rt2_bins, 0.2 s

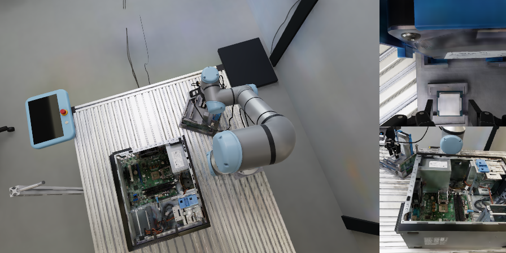R 89 -362 40, 0 0 -100, 60 80 0, 50. Camera 317 59 1254, -8 -25 -96, -95 31 0

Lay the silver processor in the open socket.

0 128 128 122 128 128 128 111
